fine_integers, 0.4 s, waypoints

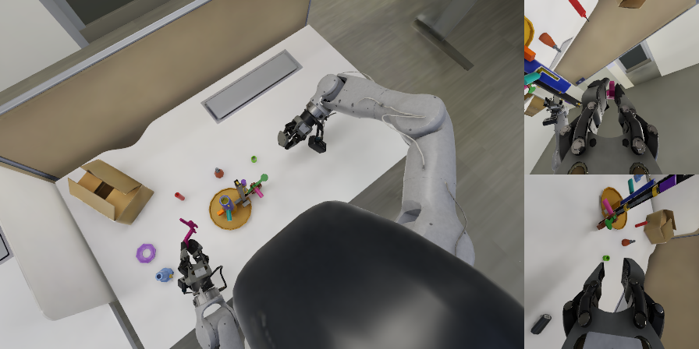R 438 -272 166, -5 84 -54, 50 49 71, 31. L 350 185 208, 98 -19 -6, 19 76 62, 8. Camera 189 17 1007, 24 -18 -95, -61 -79 0
43805,-27248,16575,-6251,-24548,-13105,3105,35004,18504,20772,6873,14941,3694,778

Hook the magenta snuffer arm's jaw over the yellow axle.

45124,-32810,14724,-2471,-28686,-10578,3248,38960,4648,25975,7688,10816,4456,0
